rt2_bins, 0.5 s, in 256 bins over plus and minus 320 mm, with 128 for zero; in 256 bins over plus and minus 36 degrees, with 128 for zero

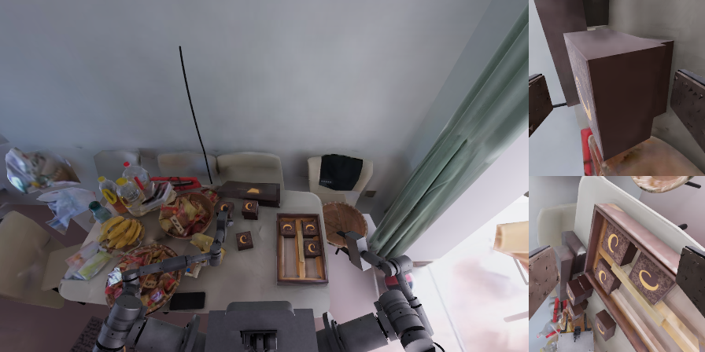R 413 -390 196, 71 28 -65, -60 -25 -76, 78. L 647 212 83, 90 -3 -43, -43 10 -90, 78. Camera -129 -16 1303, 66 0 -75, -2 -100 -1

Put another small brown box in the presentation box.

0 128 128 128 128 128 128 0 139 128 124 128 128 128 0
